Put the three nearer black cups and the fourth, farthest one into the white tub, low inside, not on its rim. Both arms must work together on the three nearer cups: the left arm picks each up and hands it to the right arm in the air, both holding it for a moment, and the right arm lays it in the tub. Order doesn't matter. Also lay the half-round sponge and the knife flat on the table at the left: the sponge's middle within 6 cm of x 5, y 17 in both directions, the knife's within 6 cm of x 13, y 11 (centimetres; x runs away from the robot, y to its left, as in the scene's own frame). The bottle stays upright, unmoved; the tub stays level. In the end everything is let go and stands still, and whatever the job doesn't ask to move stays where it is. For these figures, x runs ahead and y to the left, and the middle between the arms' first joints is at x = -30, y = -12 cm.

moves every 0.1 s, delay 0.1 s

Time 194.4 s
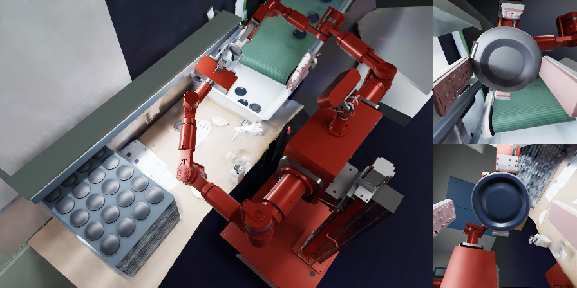C557 R520714498445518419480592534094e617717528 L521714498555482581582525449067e476741370

R493502490e498503499
R498501498
hold
hold
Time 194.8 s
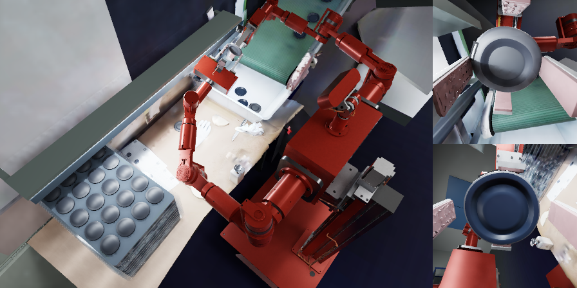C557 R518714495445518418480592534094e616718528 L521714498555482581582525449067e476741370

hold
R500499500500500500463
R500500500500500500463
R500500500500500500478
R500500500500500500493
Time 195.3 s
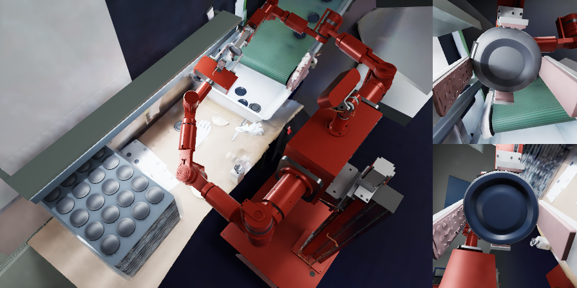C557 R518714495445518418480592534065e616718528 L521714498555482581582525449067e476741370

R500500500500500500493
R500500500500500500493
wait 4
L500500500500500500529
L500500500500500500529
L500500500500500500518
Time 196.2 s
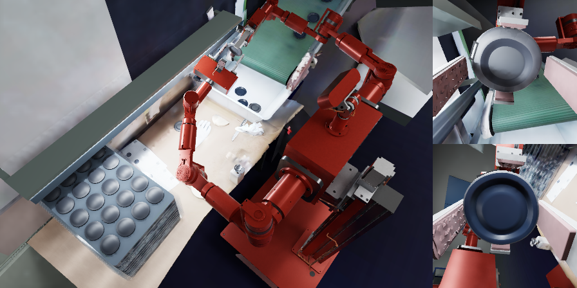C557 R518714495445518418480592534065e616718528 L521714498555482581582525449085e476741370

hold
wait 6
R498507498502500498490e500500500
R493528493509500495490e498498499
R489556489519500491490e496495497
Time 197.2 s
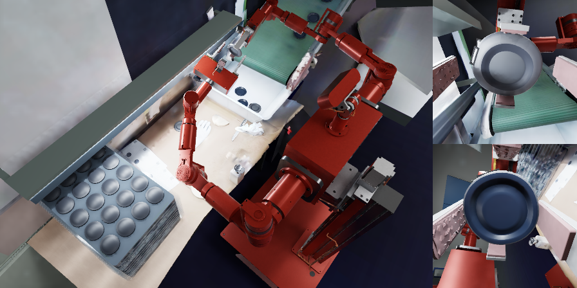C557 R517720494446525420484591539065e616717527 L521714498555482581582525449095e476741370

R489578491528499489490e494493496
R493593499536498488490e492490494
R500599512542496488490e491488493
R507596528545494489490e491487492
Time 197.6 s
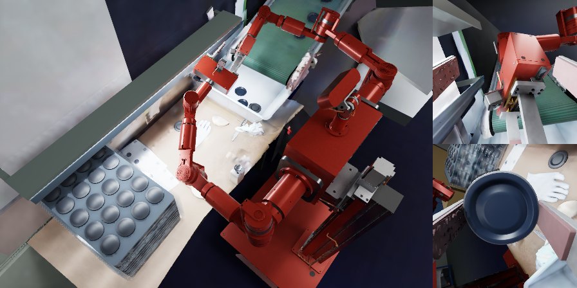C557 R514758494456569443496562579065e613714525 L521714498555482581582525449095e476741370

R511583542546491491490e491486492
R513566552544488493490e491485491
R512548555540487494490e492486492
R510531551534488495490e494489493
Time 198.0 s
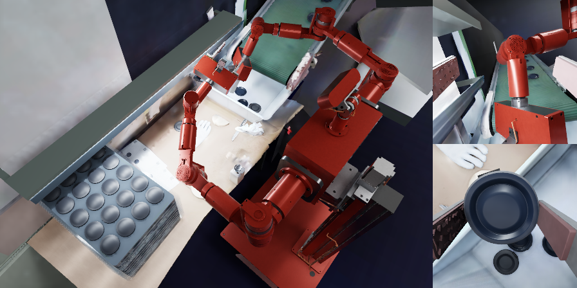C557 R519787515470595492485503599064e609709522 L521714498555482581582525449095e476741370

R506517540526490497490e496491495
R503507523515494498490e498494497
R501502509506498499490e499497499
hold
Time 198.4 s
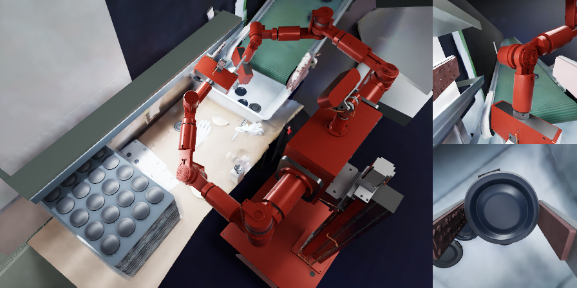C557 R521792526473595513475479595064e608706520 L521714498555482581582525449095e476741370

hold
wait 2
L501505501500500502500e501499501
L505519504499500510500e501497502
L510539506499500520500e501493503
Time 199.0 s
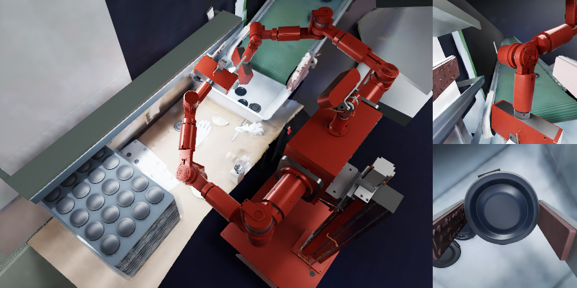C557 R521792526473595514475479595064e608706520 L521716499556484582582528450095e476741370

L510556507499499530500e500490504
L505572507499500538500e500488504
L498584504499502545500e501486506
L485591499498504550500e502485506
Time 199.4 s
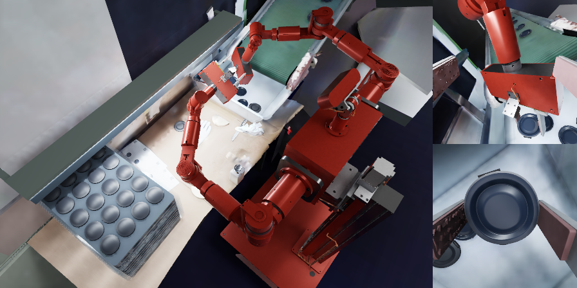C557 R521792526473595514475479595064e608706520 L524743501556513582559562449095e477737372

L471594494498507554500e502485506
L455591489498511556500e503484506
L442584483496513556500e503484506
L430573479494515555500e503485505
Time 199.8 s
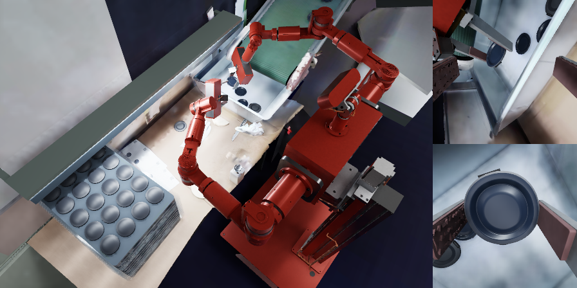C557 R521792526473595514475479595064e608706520 L509782498538556574490582443095e478731374

L423560476493517553500e503486505
L421545475491517549500e503487505
L424531475490516544500e503489504
L431519478490514537500e502491503
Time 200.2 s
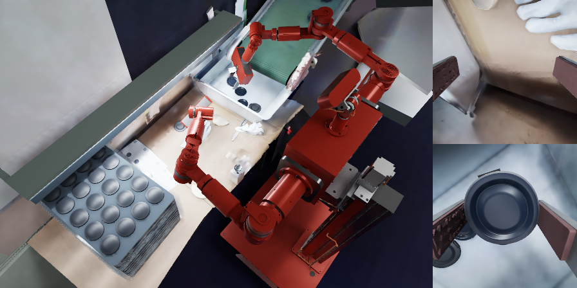C557 R521792526473595514475479595064e608706520 L473807486497580559421535449095e479725376

L441511481491512530500e502492502
L457505485493509522500e501494501
L475501492496505513500e500497501
L491500497498502505500e500499501
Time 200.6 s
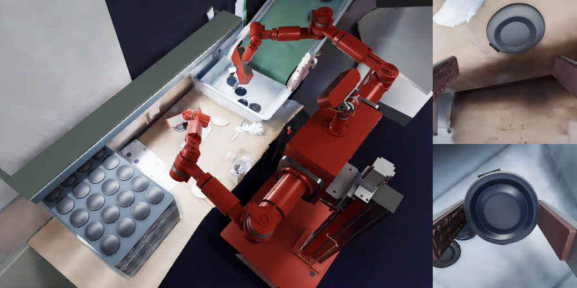C557 R521792526473595514475479595064e608706520 L455810480477582552409501458095e479722377

hold
hold
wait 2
L500507501e501506500
L499519501e504515502
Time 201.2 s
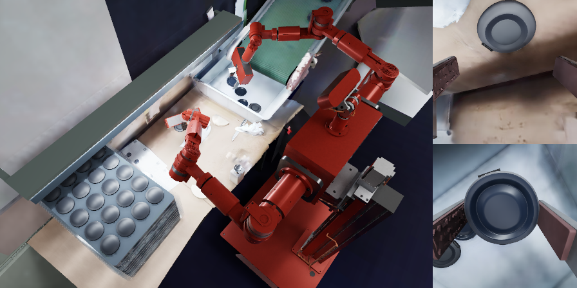C557 R521792526473595514475479595064e608706520 L454811480476582552409499459095e480723377

L500522500e504516502
L501512499e502508501
L501503500
hold
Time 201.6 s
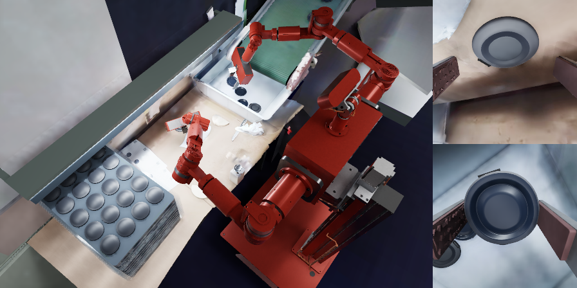C557 R521792526473595514475479595064e608706520 L454817479476582551409499459095e481727378

hold
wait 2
L500501500500500500488
L500502500500500500488
L500502500
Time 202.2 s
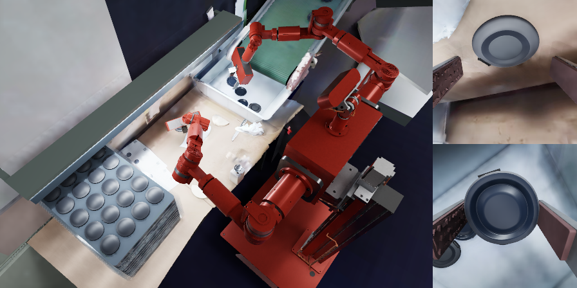C557 R521792526473595514475479595064e608706520 L454817480476582552409499459083e481727378

L500502500
L500502500
L500503500
L500503500
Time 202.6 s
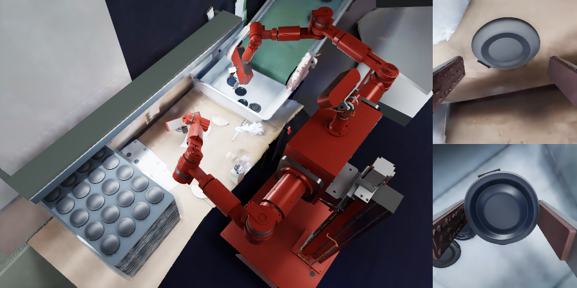C557 R521792526473595514475479595064e608706520 L454818480476582552409499459083e481728378

hold
hold
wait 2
R500505499 L500502500
R500510500 L501503500
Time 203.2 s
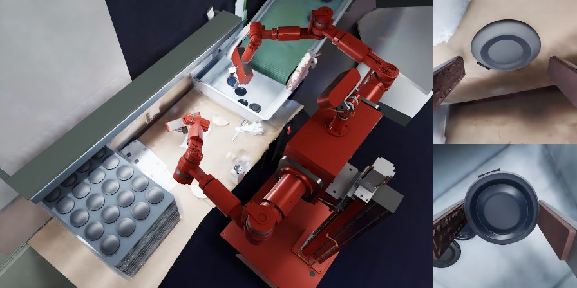C557 R520792526472595514475479594064e608706520 L454819480476582552409499459083e481729378

R500512500 L501504500
R500513500 L500505500
R500513500 L500505500
R500513500 L500504500
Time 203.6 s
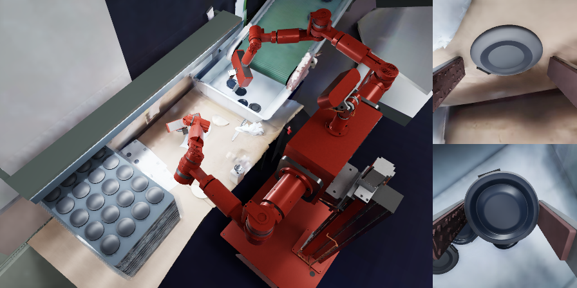C557 R520797526472595514474479594064e607709520 L454820480476582552409499459083e482730378

R501513500 L500502500500500500475
R500513500 L500501499500500499475
R500512500 L500501499500500500489
R500512500 L500501499500500500493
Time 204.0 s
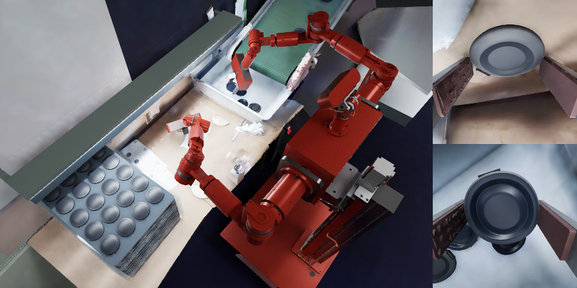C557 R520802526472595514474479594064e607712520 L455821480477582552409500459066e482730378

R501513500 L500500500500500500493
R500513500 L500500500500500500493
R500513500 L500498500
R500513499 L500496500
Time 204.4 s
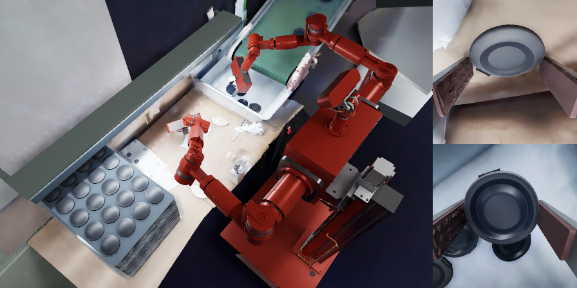C557 R520807526472595514474479594064e606715520 L455820480476582553409500459066e482730378

R501513500 L500496500
R500513500 L500495500
R500513500 L500494499
R500513500 L499493500
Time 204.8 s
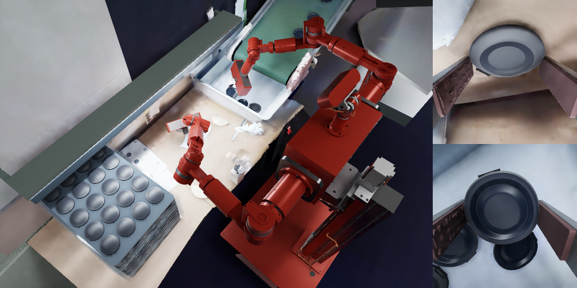C557 R520812526472595514475479594064e606717519 L455819480477582552409500459066e481729378

R501510500 L499493500
R501508499 L500493500
R500505500500500500514 L500493500
R500502500500500500510 L500493500
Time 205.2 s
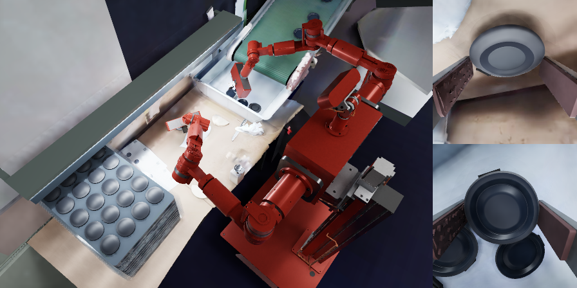C557 R521816526472595514475479594067e605720519 L455816480476582552409500459066e481727378

L499493500
L499493500
R500495500 L500493500
R500491500 L500493500
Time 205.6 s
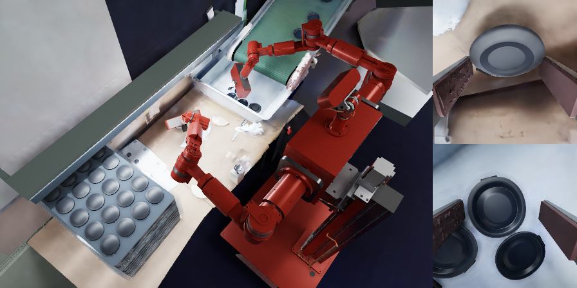C557 R521816526472595514475479594074e605719519 L454813480476582552409499459066e480725377

R500489500 L500493500e497500497
R500488500 L500493500e497500497
R500488500 L499494500
R500488500 L500493500
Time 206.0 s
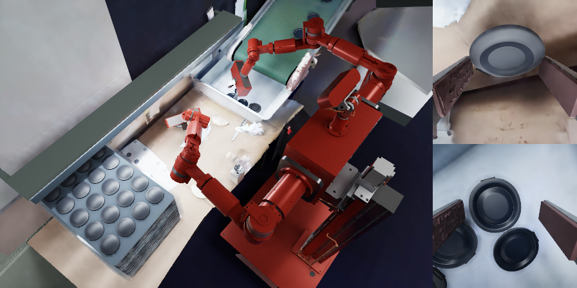C557 R521811526473595514474478594074e606717519 L454811480476582552409500459066e479723377

R500488501500500500520 L500493500
R500487500500500500520 L499493500
R500487500500500500507 L499493500
R500488500 L500493500
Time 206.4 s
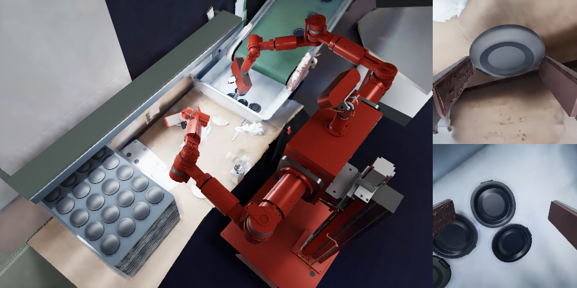C557 R521806526473595514474478594094e606714520 L454808480476582552409499459066e478722376

R500488500 L500493500
R500488500 L500493500
R500488500 L500493500
R500488500 L500493500
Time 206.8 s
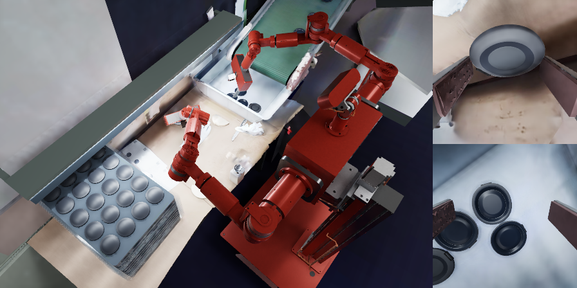C557 R521801526473595514474478594094e607711520 L454805480476582552409499459066e478720376

R500493500 L500496500
R500498500
hold
hold
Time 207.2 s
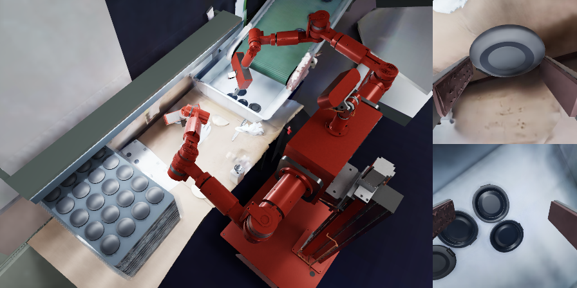C557 R521799526472595514475478594094e607709520 L454804480476582552409499459066e478719376

R500496498497502501500e502499501
R499485493491506501500e504497503
R498468486483511502500e507495504
R495449478475515504500e510491506
R493430472468516506500e513489507
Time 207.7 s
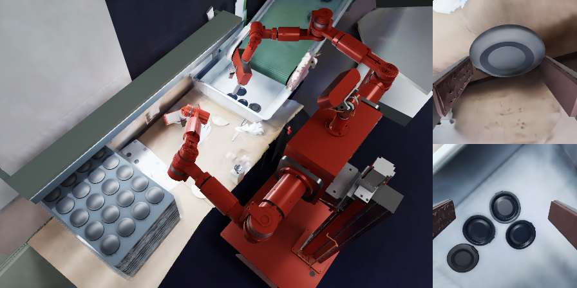C557 R520786520470595495489501599094e610707522 L454804480476582552409499459066e478719376

R493413467464513508500e515488508
R497398467462509511500e516487508
R502388471463505513500e516487508
R510388479467501513500e514488506
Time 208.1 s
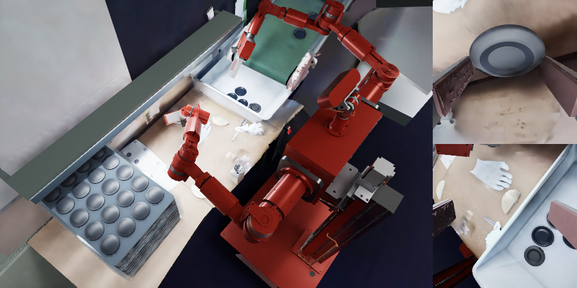C557 R519745506455575452499553585094e615703525 L454804480476582552409499459066e478719376

R516399485473498513500e511490504
R517420491479497511500e509492503
R512452496488498507500e505495501
R504481499496499504500e502498501
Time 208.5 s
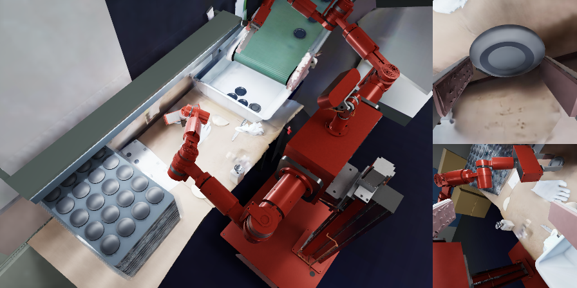C557 R525718500451555432491574566094e619699526 L454804480476582552409499459066e478719376

R501466504495500508500e503494500
R500487502499500503500
hold
hold
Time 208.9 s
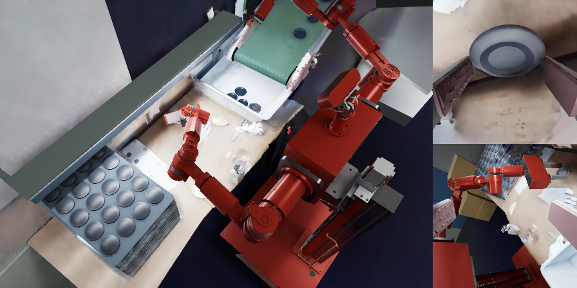C557 R525710501447548430486576564094e619698526 L454804480476582552409499459066e478719376

L501499501501500499490e500500500
L506498503502498496490e500500499
L513496506503495493490e500501500
L520493510505493489490e500502499
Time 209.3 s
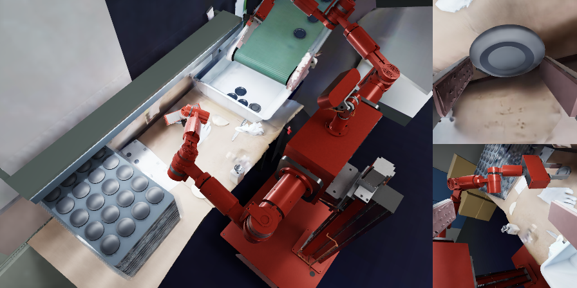C557 R525710501447549430486576564094e619698526 L457803481479582554411506456066e477719375

L527491513507492485490e499501499
L531488515508490482490e498501498
L535483516509489479490e498502498
L539479518509488477490e497502497
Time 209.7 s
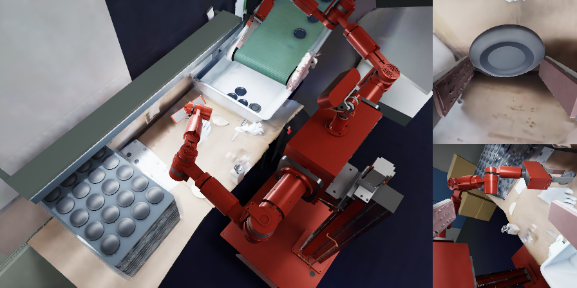C557 R525710501447549430486576564094e619698526 L467798486489580560421529447066e477720375

L541475518509487474490e498503498
L543470518509486471490e497503497
L544465518508486469490e498503497
L543461516507486468490e498503497
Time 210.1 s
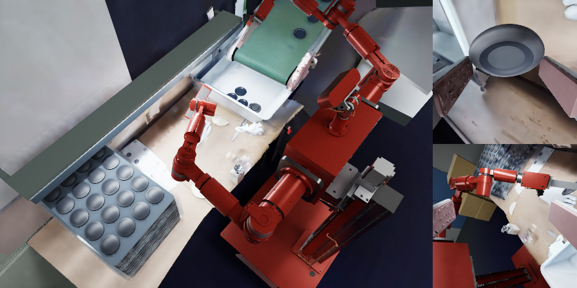C557 R525710501447549430486576564094e619698526 L488784495509570571458567439066e476721374

L542457514506487466490e497503497
L540453513506488466490e497504497
L537450511504488465490e497504497
L534448508503490465490e498504497
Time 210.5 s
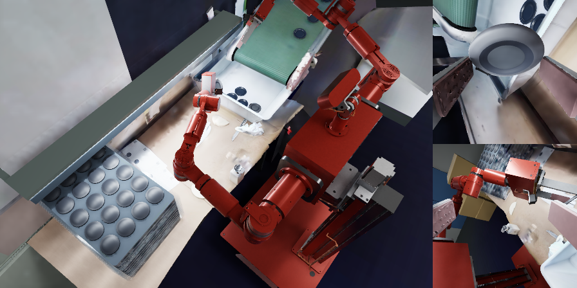C557 R525710501447549430486576564094e619698526 L503767500525556579503581441066e475722373

L530446506503491465490e497505497
L526446504502492466490e498505497
L522447501501494467490e498504498
L519449499500496469490e498504498
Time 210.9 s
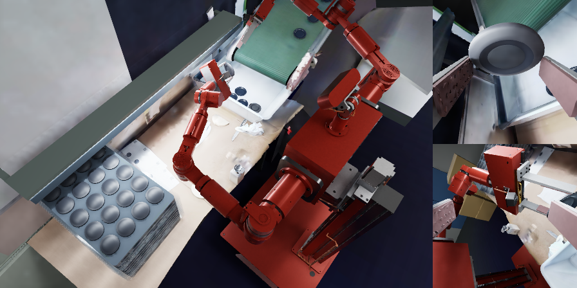C557 R525710501447549430486576564094e619698526 L515745503538537585551569448066e474724371

L515452498500497471490e498504498
L512456496500498474490e498504498
L509461495499498477490e498503498
L506467496499499481490e499503499
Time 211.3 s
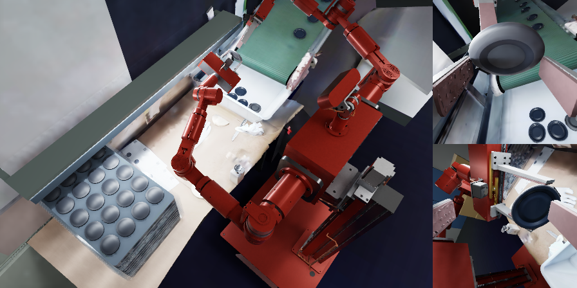C557 R525710501447549430486576564094e619698526 L522723501546517587579537451066e473725370

L504473496500500485490e499502499
L503481497500500489490e499502499
L501490498500500494490e500501500
L501496499e500500500
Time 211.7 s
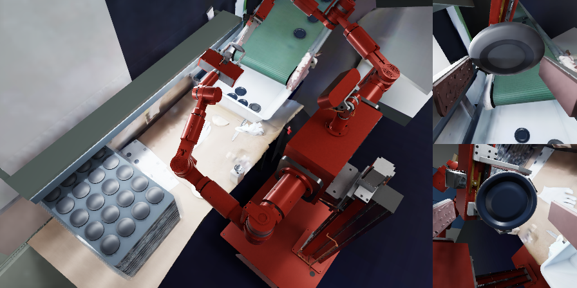C557 R525710501447549430486576564094e619698526 L523714500548510587584524451066e473726370

hold
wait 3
R496503496e499503500
R490509490e497507500
R490509489e497507500
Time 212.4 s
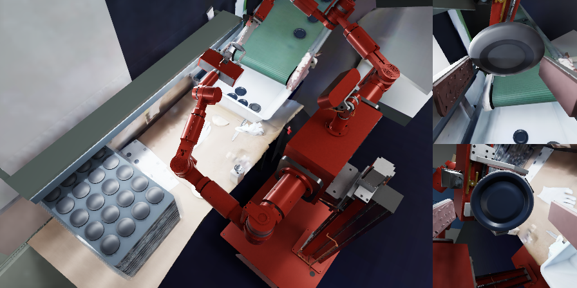C557 R525711501447549430487576563094e619699526 L523714500548509587584524451066e473726370

R485511487e494507499
R486509490e495505498
R482513487e492507497
R486508492e494504498
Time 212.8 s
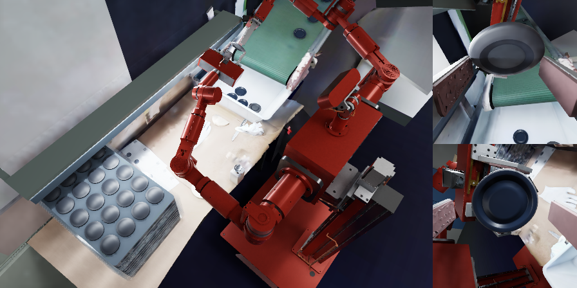C557 R526711501448549430487577563094e620700527 L523714500548509587584524451066e473726370

R481511490e491505497
R485509489e492504496
R480511492e491504496
R495503498e498501499
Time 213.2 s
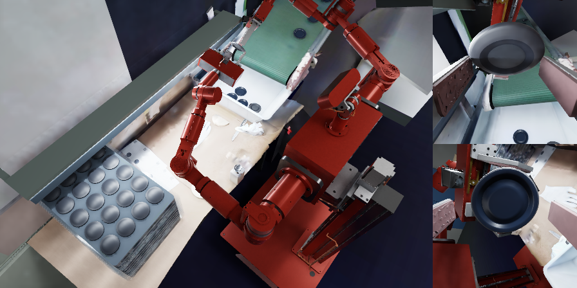C557 R526711500448549429487577563094e620700527 L523714500548509587584524451066e473726370

R481511492e491504496
R494503498e497501499
R481510492e490503495
R495503497
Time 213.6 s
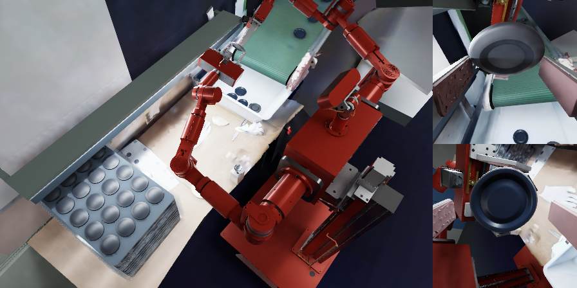C557 R526712500448549430487577563094e620700527 L523714500548509587584524451066e473726370

R482509492e491503495
R494502497
R483508491e490502495
R495502496
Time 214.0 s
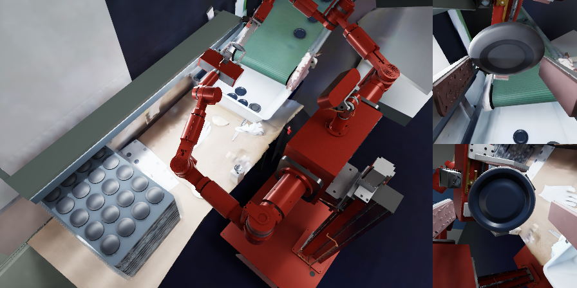C557 R526712500448549430488577563094e620700527 L523714500548509587584524451066e473726370

R483506491e491502495
R494502497e497500498
R481507489502499503500e489502494
R484504487502499503500e490501495
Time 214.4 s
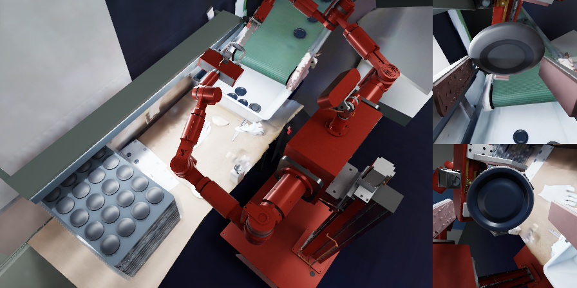C557 R526712501448549430490578562094e620700527 L523714500548509587584524451066e473726370

R481506488502499503500e489502494
R494501496
R484505491e489501494
R486504490502499502500e491501495
